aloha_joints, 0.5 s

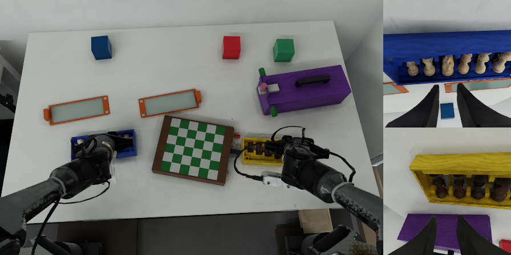R joints 30 79 -27 -56 36 -93, 260 -276 69, 51 -28 -81, 26 95 -16, 22. L joints -33 88 -31 62 26 87, 292 217 57, 56 13 -82, -11 99 8, 20. Camera 0 -1 853, 37 -1 -93, -3 -100 0
[-0.576, 1.530, -0.547, 1.080, 0.455, 1.516, 0.22, 0.520, 1.384, -0.468, -0.973, 0.630, -1.628, 0.25]

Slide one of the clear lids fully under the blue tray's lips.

[-0.576, 1.530, -0.547, 1.080, 0.455, 1.516, 0.22, 0.427, 1.401, -0.564, -0.715, 0.477, -1.541, 0.30]
